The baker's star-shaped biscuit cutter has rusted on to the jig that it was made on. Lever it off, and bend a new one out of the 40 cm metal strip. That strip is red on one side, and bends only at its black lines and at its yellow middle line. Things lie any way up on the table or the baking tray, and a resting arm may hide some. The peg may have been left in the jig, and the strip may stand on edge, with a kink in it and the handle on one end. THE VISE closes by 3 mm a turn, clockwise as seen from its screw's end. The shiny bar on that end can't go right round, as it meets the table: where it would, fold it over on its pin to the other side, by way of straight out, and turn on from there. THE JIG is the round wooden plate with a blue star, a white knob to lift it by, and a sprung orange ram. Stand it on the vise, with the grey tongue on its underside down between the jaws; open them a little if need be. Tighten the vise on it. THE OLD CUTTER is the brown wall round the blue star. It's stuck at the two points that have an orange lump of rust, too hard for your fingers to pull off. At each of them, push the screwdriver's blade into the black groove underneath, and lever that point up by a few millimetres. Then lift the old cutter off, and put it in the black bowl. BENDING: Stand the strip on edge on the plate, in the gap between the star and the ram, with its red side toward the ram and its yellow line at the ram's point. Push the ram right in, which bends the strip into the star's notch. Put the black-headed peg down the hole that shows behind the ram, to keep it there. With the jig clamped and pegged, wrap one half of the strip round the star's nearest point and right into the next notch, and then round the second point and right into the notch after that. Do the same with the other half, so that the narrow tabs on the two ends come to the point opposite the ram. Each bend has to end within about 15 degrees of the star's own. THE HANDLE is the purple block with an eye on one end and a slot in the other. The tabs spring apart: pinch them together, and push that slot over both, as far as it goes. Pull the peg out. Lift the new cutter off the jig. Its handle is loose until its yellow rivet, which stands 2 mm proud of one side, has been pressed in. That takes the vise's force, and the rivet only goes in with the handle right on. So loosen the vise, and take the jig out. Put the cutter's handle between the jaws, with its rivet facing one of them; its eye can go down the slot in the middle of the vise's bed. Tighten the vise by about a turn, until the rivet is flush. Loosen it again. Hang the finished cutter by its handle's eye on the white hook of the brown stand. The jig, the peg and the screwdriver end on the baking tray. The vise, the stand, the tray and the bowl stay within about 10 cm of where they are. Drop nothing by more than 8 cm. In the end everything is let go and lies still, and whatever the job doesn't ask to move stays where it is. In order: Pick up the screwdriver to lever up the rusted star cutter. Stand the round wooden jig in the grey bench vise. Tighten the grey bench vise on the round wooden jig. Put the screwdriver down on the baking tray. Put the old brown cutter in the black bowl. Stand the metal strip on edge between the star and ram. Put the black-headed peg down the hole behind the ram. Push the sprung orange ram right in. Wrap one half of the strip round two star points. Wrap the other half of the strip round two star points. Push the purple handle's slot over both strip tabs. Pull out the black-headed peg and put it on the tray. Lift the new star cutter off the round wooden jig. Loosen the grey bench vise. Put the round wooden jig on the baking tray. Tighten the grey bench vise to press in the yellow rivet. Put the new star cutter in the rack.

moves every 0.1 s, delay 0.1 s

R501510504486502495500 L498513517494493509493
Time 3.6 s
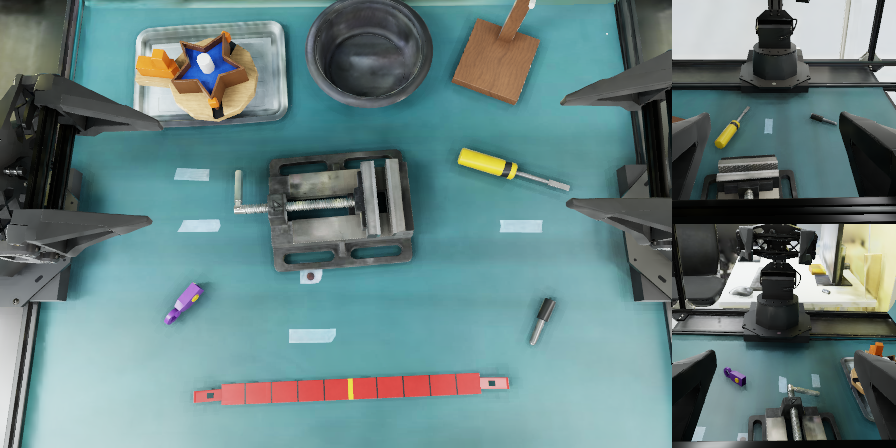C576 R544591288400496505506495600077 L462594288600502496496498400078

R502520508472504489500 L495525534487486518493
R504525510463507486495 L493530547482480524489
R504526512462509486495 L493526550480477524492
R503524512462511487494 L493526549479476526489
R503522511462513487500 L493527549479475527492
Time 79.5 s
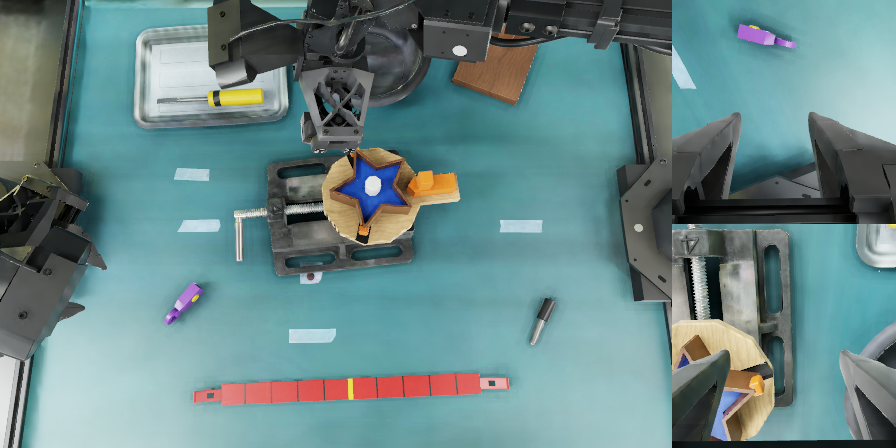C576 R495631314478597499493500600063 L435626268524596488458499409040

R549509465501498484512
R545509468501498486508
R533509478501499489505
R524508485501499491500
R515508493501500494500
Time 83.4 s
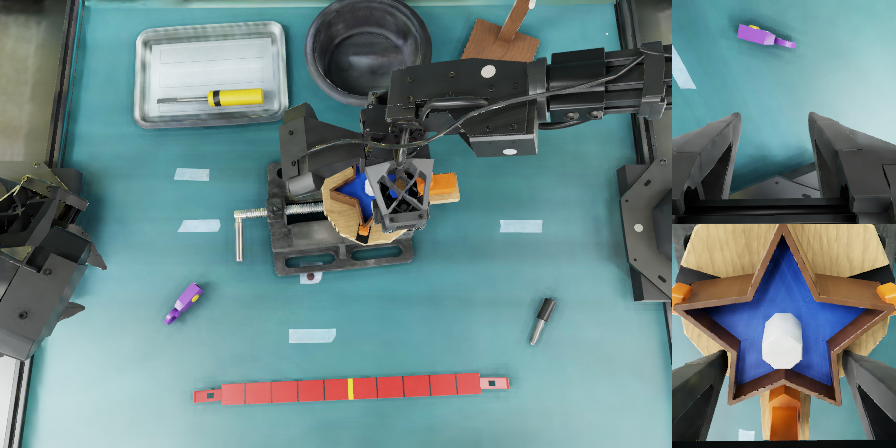C576 R515646299499600499492501600061 L435626268524596488458499409040

R500500500500500500460
R500500500500500500460
R500500500500500500460
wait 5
R500497500
R500494500
R499494501
R498491500
R499489500
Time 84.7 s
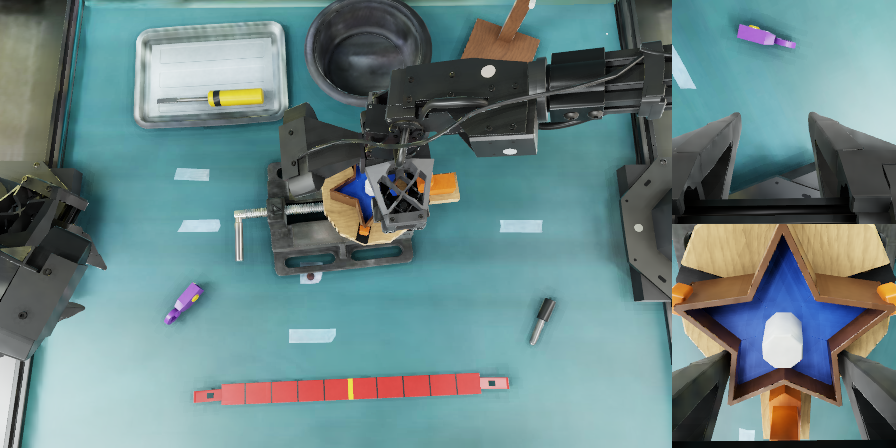C576 R515646299499600499492501600059 L435626268524596488458499409040

R499489501
R499488501
R499485501
R499487501
R499488501
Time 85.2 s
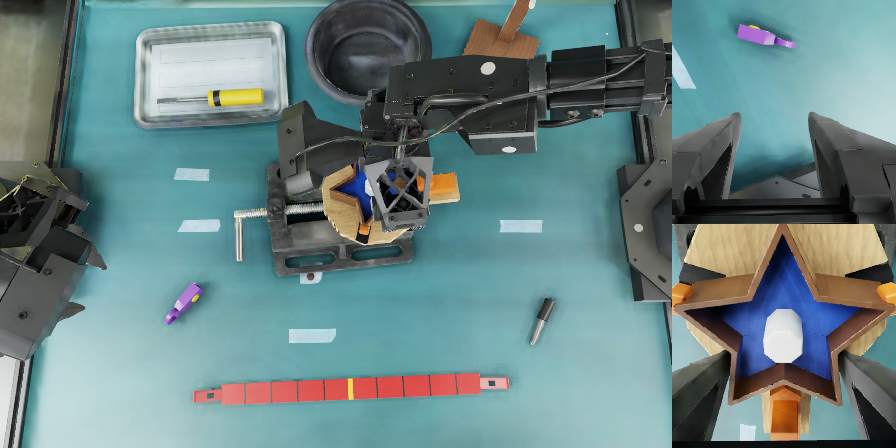C576 R515645299500600499491501600059 L435626268524596488458499409040

R499489501
R499489501
R499489501
R499489501
R499492501
R499493501
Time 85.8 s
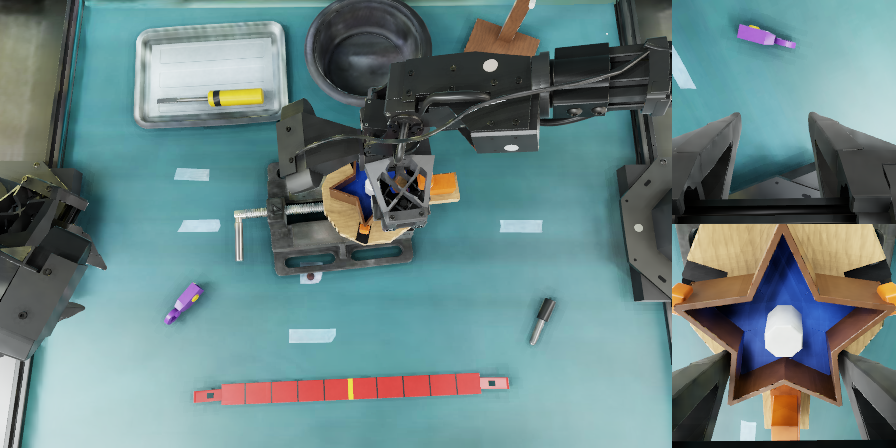C576 R515643299500600499491501600059 L435626268524596488458499409040

R499494501
R499497501
hold
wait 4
R499485500
R499470500
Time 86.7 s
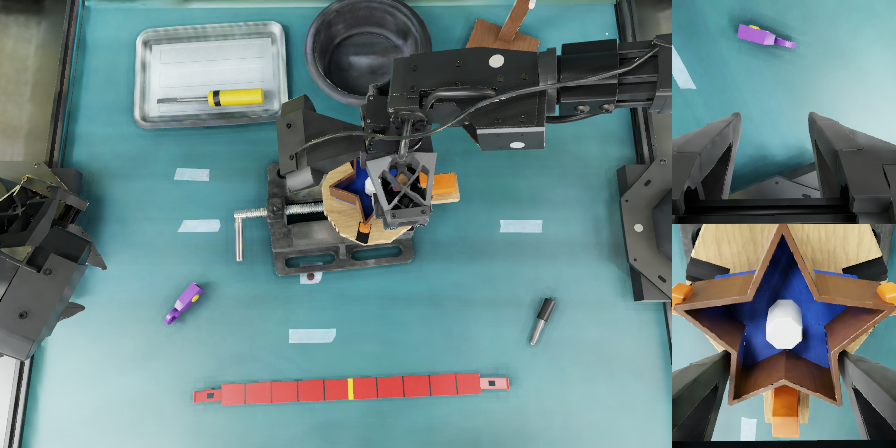C576 R515641299499600499491501600059 L435626268524596488458499409040

R499467509500502500490
R499471518500504500490
R499487538500508500490
R499496554500511500490
R499503563500513500490
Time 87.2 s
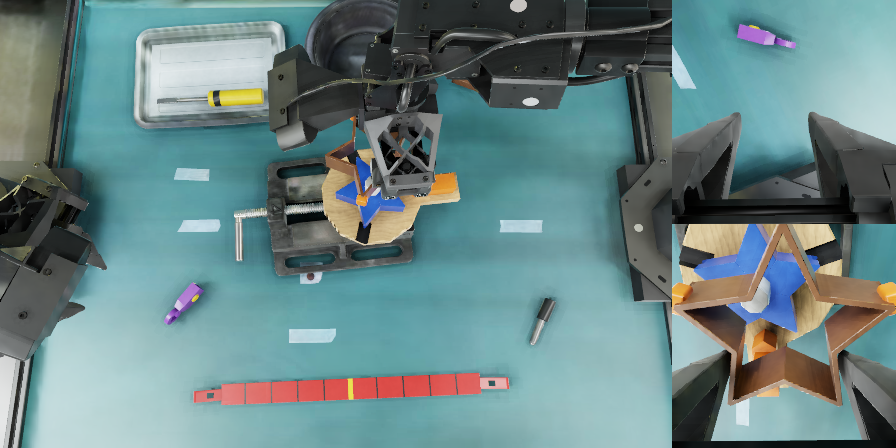C576 R514630306498600499496501600059 L435626268524596488458499409040

R499509564500514498490
R499512562500513498490
R498511561500513498490
R498513560499512498490
R499514559499512498490
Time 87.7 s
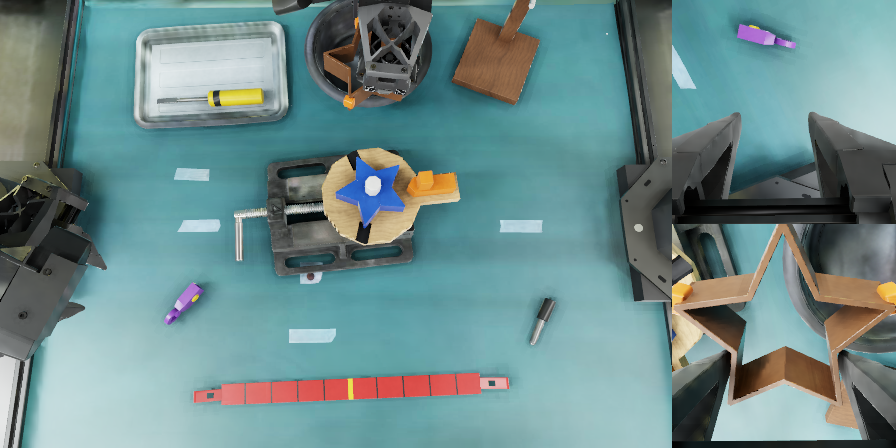C576 R514630334498600501517500599059 L435626268524596488458499409040

R499524548499510499490
R500534538499508499490
R498548521499504499490
R499559510
R500560501
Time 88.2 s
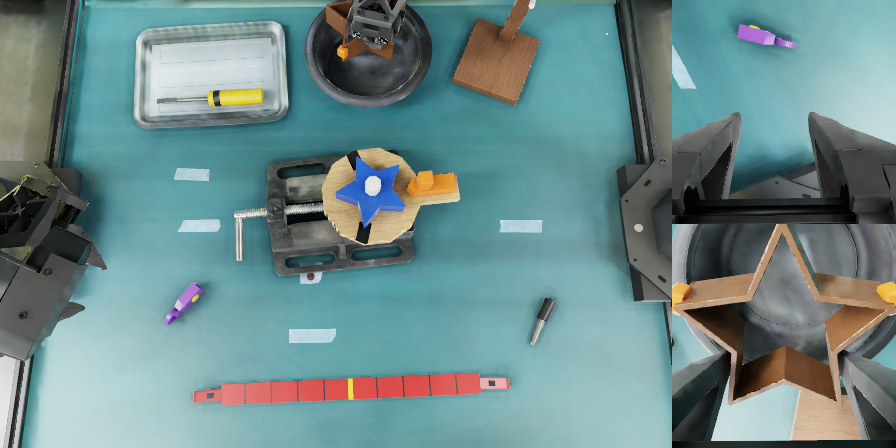C576 R514641351498600501529499596059 L435626268524596488458499409040

R503557498
R503546497
R504536497
R504524497
R504517497
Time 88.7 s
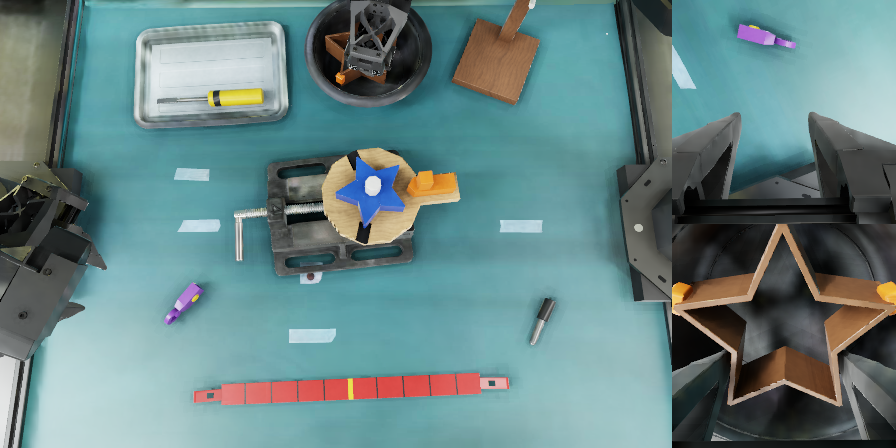C576 R514657352498600501529499596059 L435626268524596488458499409040

R504512497
R504511497
R504511496
R504511496
R503508497
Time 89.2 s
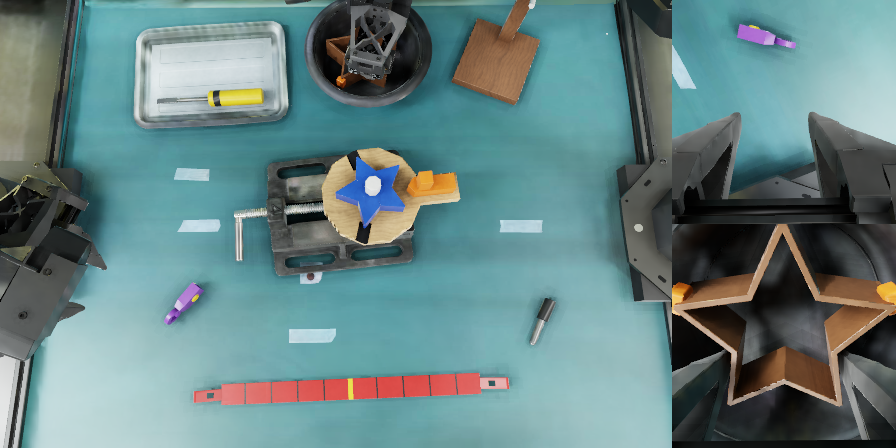C576 R514660352499600501529500596059 L435626268524596488458499409040

R502505498
R501502499
hold
hold
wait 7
R500500500500500500514
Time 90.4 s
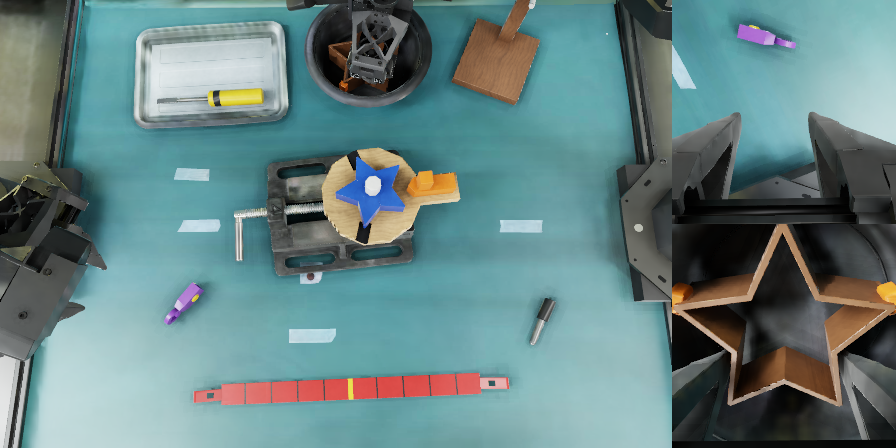C576 R515661351500600500529500596059 L435626268524596488458499409040

R500499500500500501513
R500480500500500500512
R499460500
R498445498
R495435497502500503500
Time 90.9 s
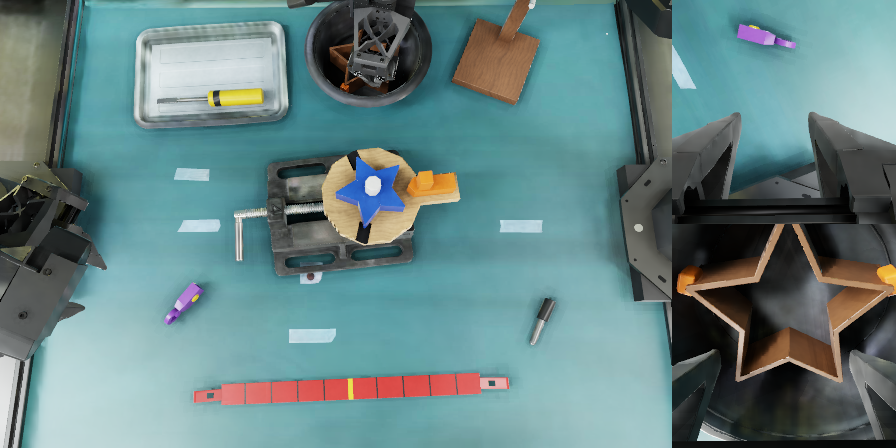C576 R516657350502600498529501596072 L435626268524596488458499409040

R495442479502499504500
R494452461502498504500
R493464440502495503494
R495473426501493501494
R497478422501493501493
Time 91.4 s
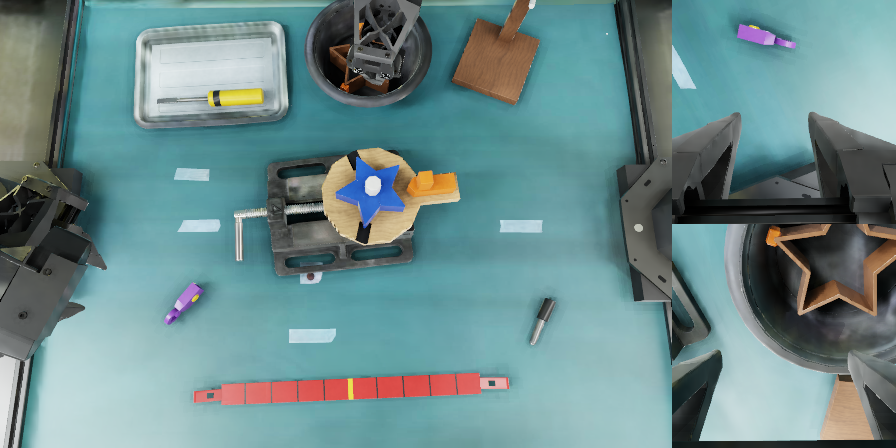C576 R514639337500600499526501596069 L435626268524596488458499409040

R498480424501494501500
R499484426501494502495
R499489426500493501500
R498495426500493502494
R498500426500493501500
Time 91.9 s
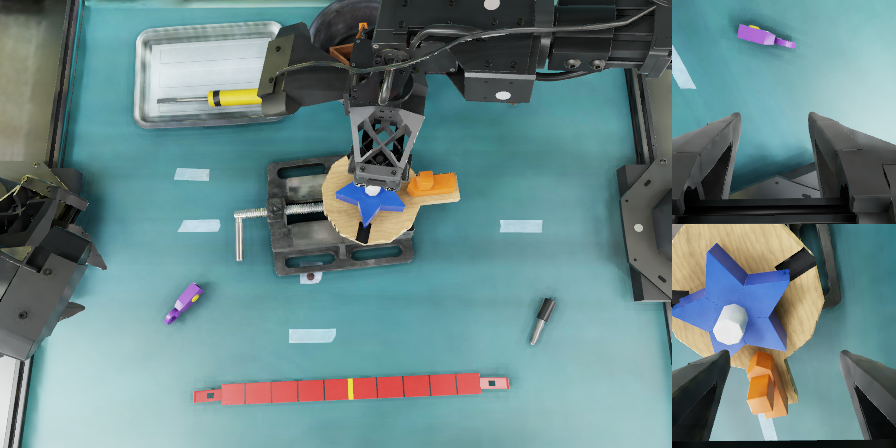C576 R512634304500600499517500599060 L435626268524596488458499409040

R497506426501492501495
R497509426500492501500
R497514426500492501495
R496518427500492500500
R496520428501492500494
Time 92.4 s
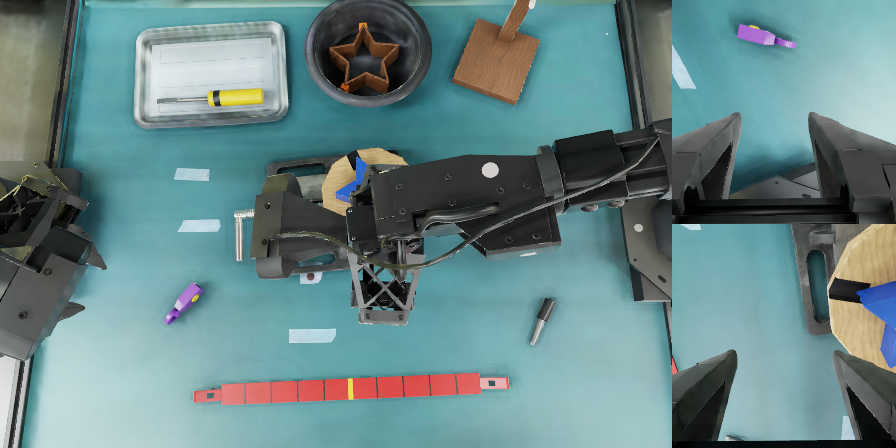C576 R510638271500600499506501600052 L435626268524596488458499409040

R494518428500493501500
R495524438500494501500
R495531448500496501500
R495534462
R495533471
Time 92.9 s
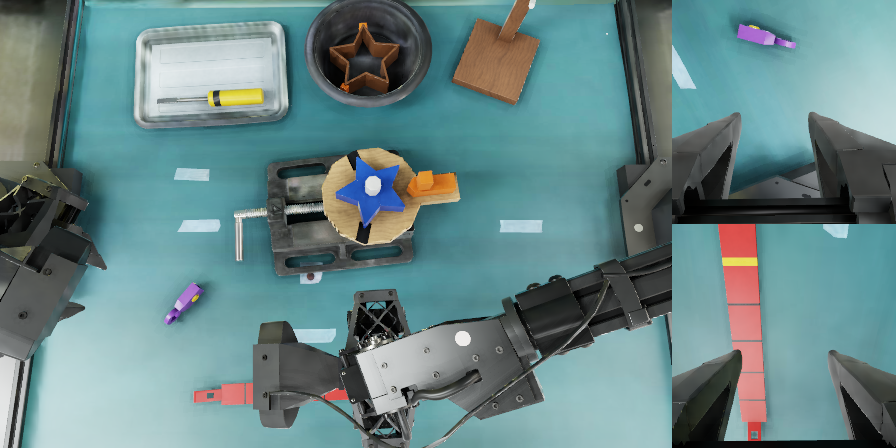C576 R509650245501600500497500600047 L435626268524596488458499409040

R496524481
R496515486
R496507491
R497501495
R497498496
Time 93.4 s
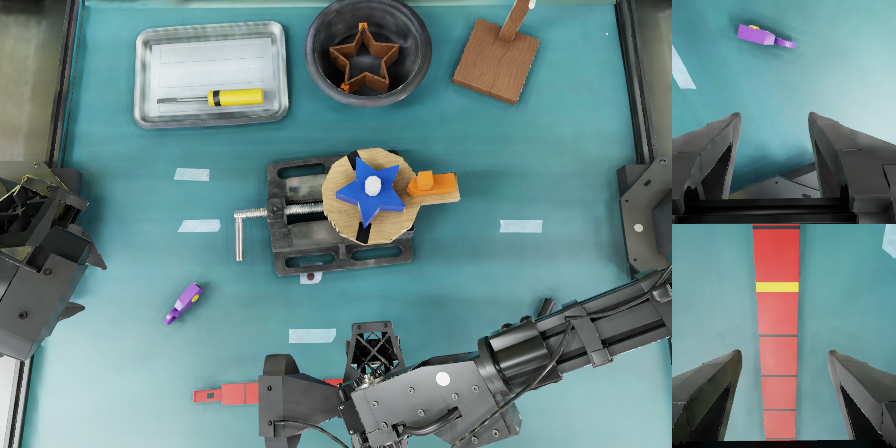C576 R508660239501600500497500600047 L435626268524596488458499409040

R497497496
R497497496
R497497496
R499498497
R499499497
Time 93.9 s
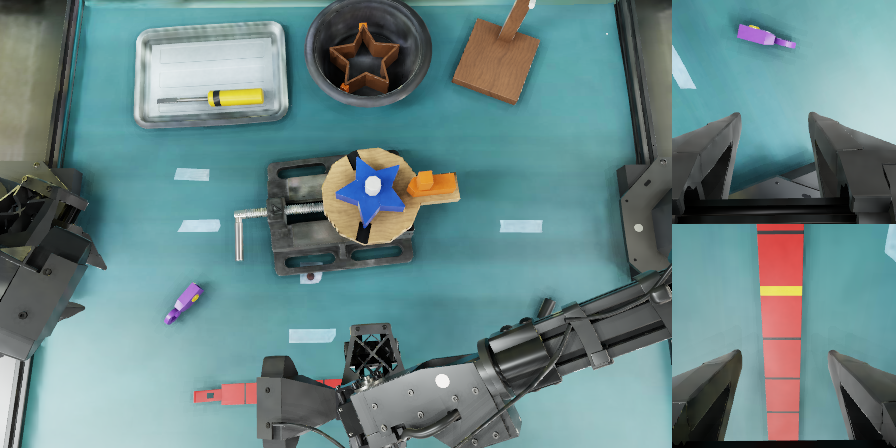C576 R508659238500600500497500600047 L435626268524596488458499409040

hold
hold
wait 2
R500504500
R499506500
R499508501
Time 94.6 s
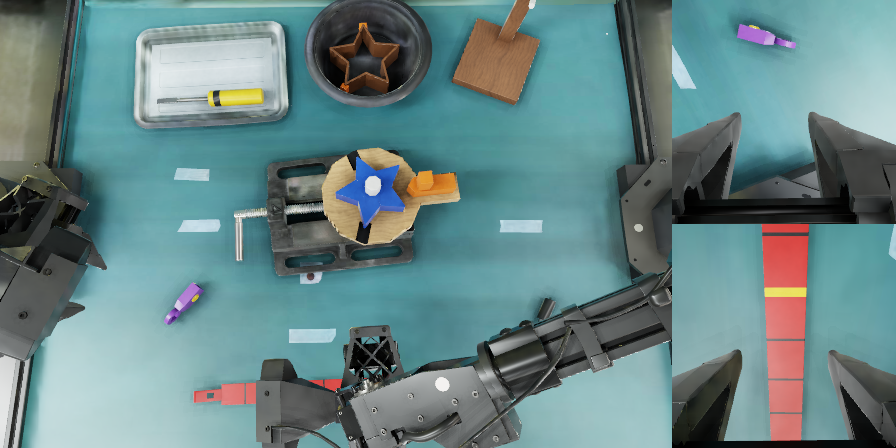C576 R508660237500600500497500600047 L435626268524596488458499409040

R499509500
R500508500
R501508500
R501508500
R501509501
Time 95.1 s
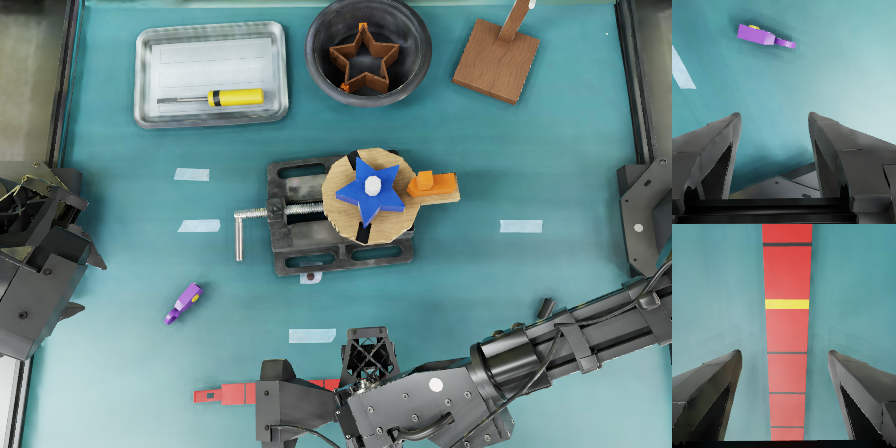C576 R507662237499600500497500600047 L435626268524596488458499409040

R502509501
R503510501
R503509502
R504510502
R504511502
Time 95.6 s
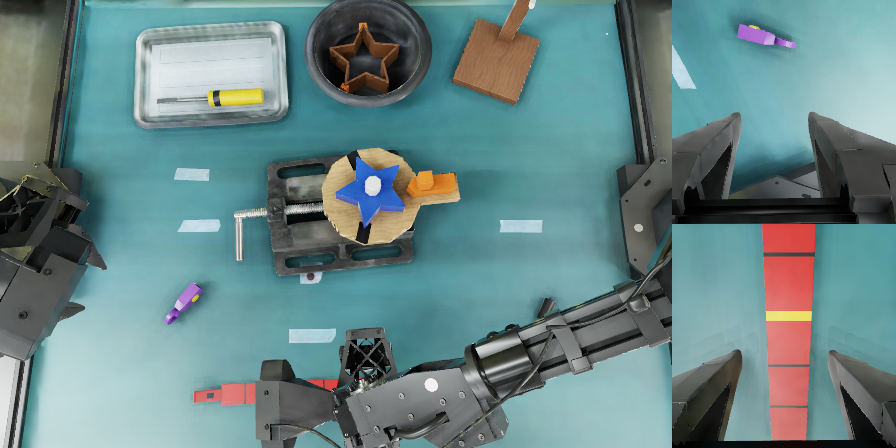C576 R506665237499600499497501600047 L435626268524596488458499409040

R504510502
R504510502
R504511502
R504510502
R504508503
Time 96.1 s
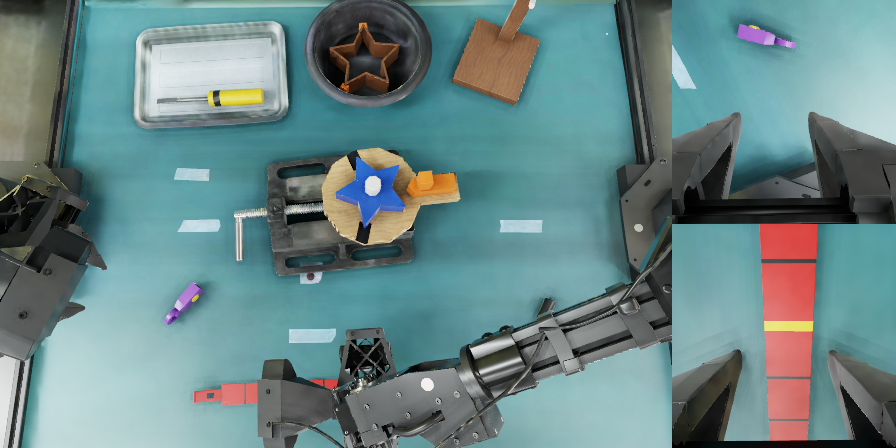C576 R506668237499600499497501600047 L435626268524596488458499409040

R500500500500500500500
R500500500
R501500500
hold
R501500500500500500460
R501500500500500500460
R501500500500500500467
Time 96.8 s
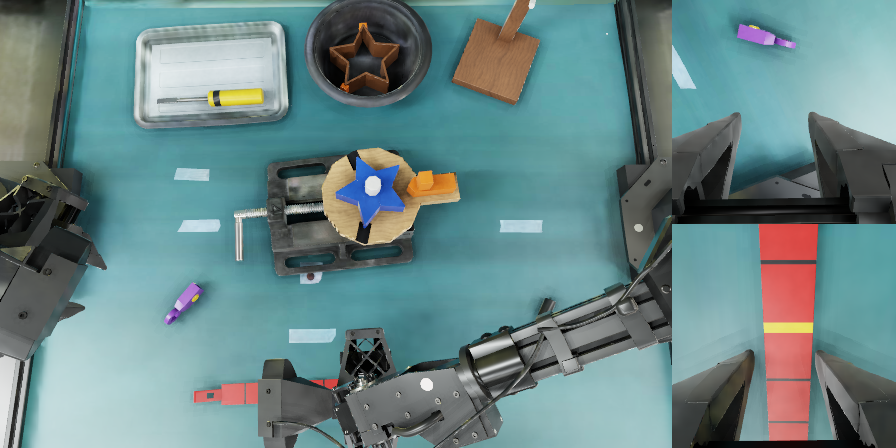C576 R506668237499600499497501600029 L435626268524596488458499409040

R501500500500500500476
R501500500500500500476
R501500500500500500476
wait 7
R501486500 L499492494
R500471500 L498484488
R496459504495500500490 L497477483
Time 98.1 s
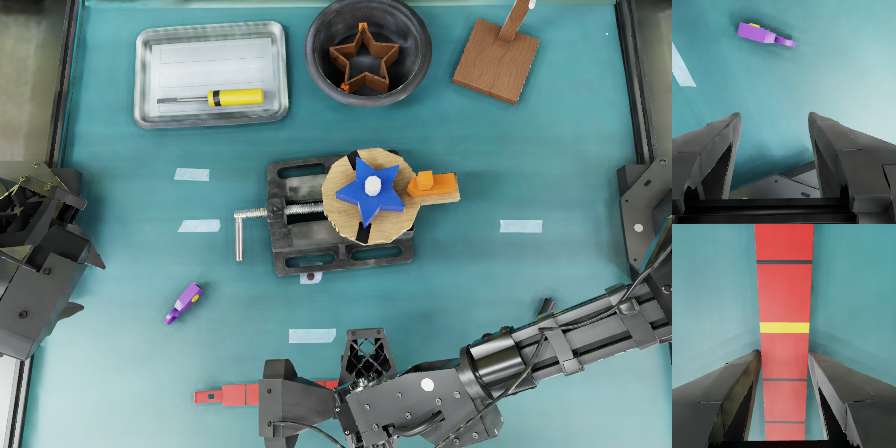C576 R507667237500600500497500600026 L435625267523597489459499409040

R487451506490501502490 L497475481
R478448512483502503490 L498475482
R473450520480503502490 L499476483
R471449524478504503490 L503477483503499500500
R472449523478504503490 L506479483505498500500
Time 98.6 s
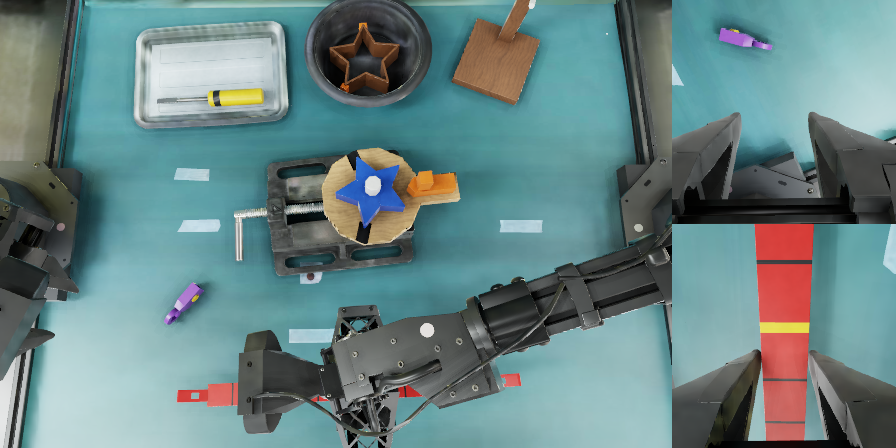C576 R504652240502598482497518598026 L434616260523597489459500409040

R474450522477503503490 L515484484510495500500
R475450522476503503490 L523488486514493500500
R477452524475503502490 L539496489524488502495
R479453526475503503490 L551501490530484502495
R482461526477503502490 L559505491535481502494
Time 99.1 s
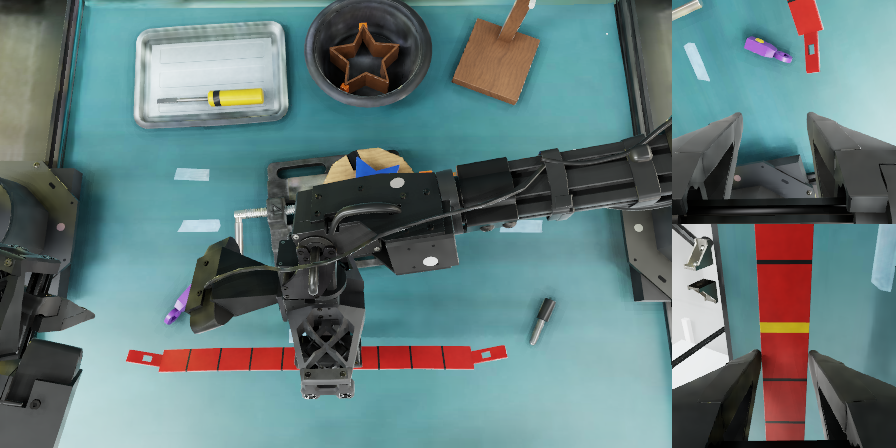C576 R496635249500587450501550587026 L444612254520597515471520406037

R485467524478503502490 L561505492536481502500
R488478518483502502490 L555504493533482502495
R490484513488501502490 L549502494530483501500
R493489506493500502490 L535498497521487500500
R494492504496499502490 L524495500514491499500
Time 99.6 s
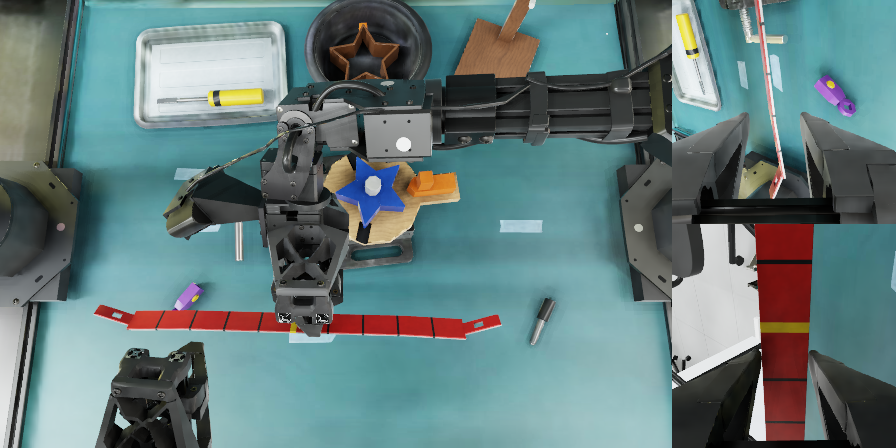C576 R492625257497572431504569572026 L468617249506577563490563423030

R495494503498499502490 L512491502507494498500
R495495502498499502490 L506490502503497497500
R495496502498499503490 L501489502501499497500
R495496503498500503490 L500490502500499497500
R496496502 L500490502
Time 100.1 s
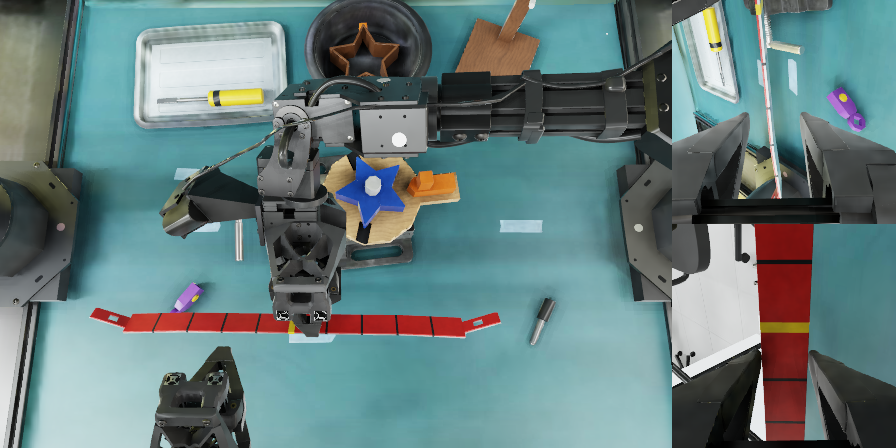C576 R492624257497571430503570571026 L472618249502571571494571429030

R497497503 L500490502
R498499503 L500491502
R499500502 L500492501
L499493501
L499494501
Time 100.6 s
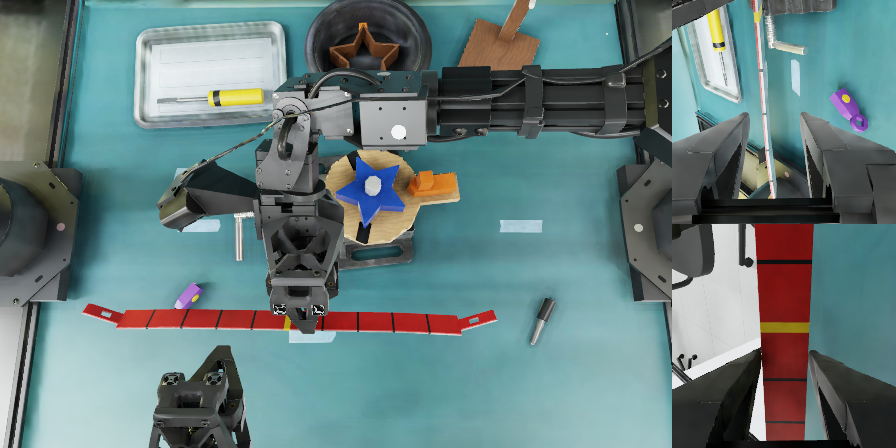C576 R491624258496570429502571570026 L472617249502570571495571430030

L499496501
hold
hold
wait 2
L500509511502500500500
L499518523503500501500
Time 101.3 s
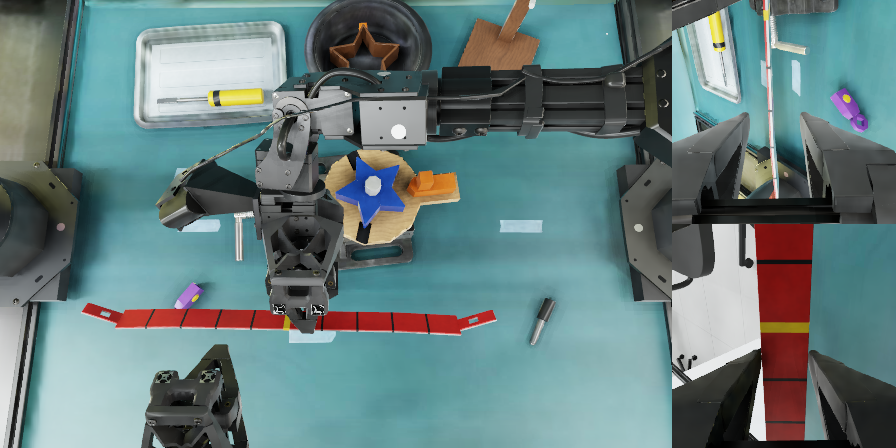C576 R491624258495570429502571570026 L472616250503571570497571429030

L499521527503499501500
L499520524
L499515516
L499512510
L499507506
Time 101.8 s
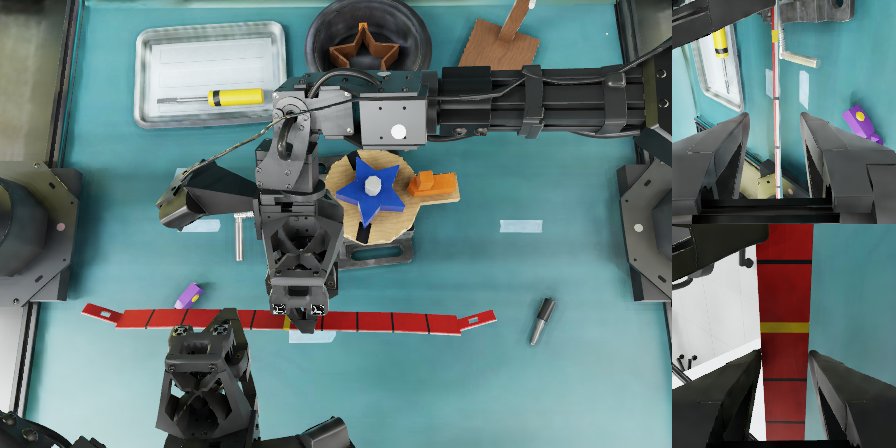C576 R491624258495570429502571570026 L473622258503570572498572430030

L499504503
L498503502
L499503502
L499503502
L499503502
L499503501
L499502501
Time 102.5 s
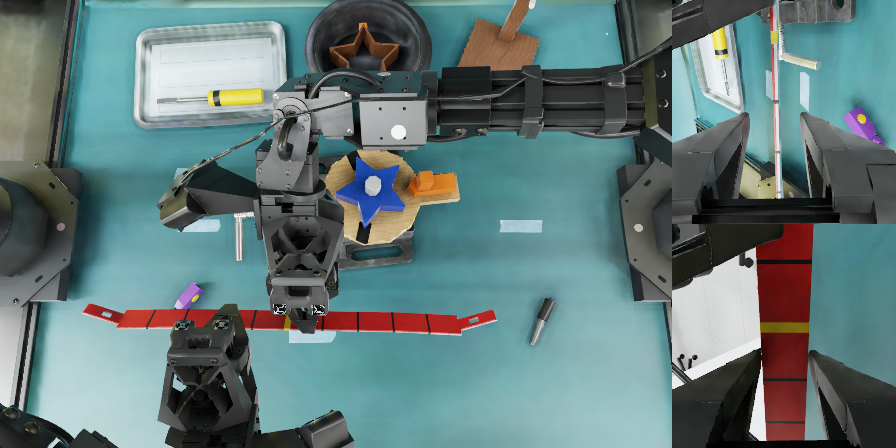C576 R491624258496570429502571570026 L473623259503569572497572431030

hold
hold
hold
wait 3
L500500500500500500470
L500500500500500500470
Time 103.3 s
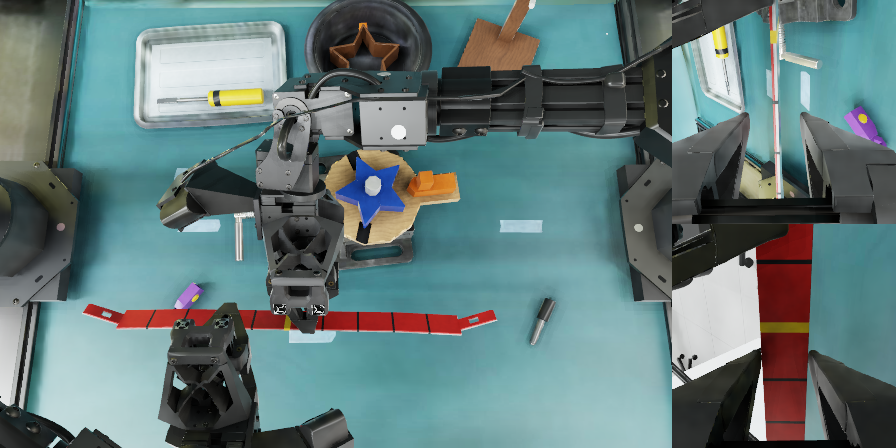C576 R491624258496570429502571570026 L472624259502569572497572431023

L500500500500500500484
hold
hold
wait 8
R500499500500500500505
hold
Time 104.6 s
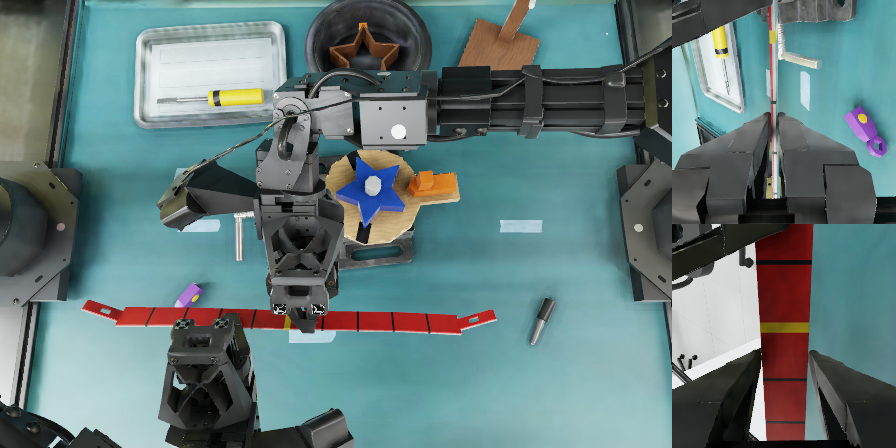C576 R491624258495570429502571570026 L472624259502569572497572431003

hold
hold
hold
R500499500500500500514
R500499500500500500514
R500488511500500500510
